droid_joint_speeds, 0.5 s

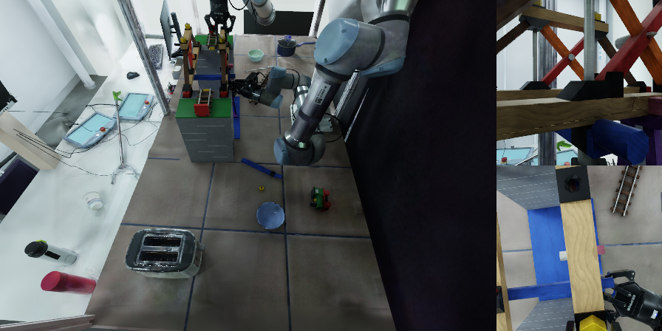R joints 52 3 72 -136 123 142, 549 76 542, -1 0 -100, -100 7 1, 36. L joints -21 -128 -110 28 42 -200, 542 80 309, 90 -44 2, -44 -90 0, 20. Camera 384 1118 1019, 2 -57 -82, -100 -5 1

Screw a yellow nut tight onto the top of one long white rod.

[0.00, 0.00, 0.00, 0.00, 0.00, -0.07, 0.59, 0.00, 0.00, 0.00, 0.00, 0.00, 0.00, 1.00]
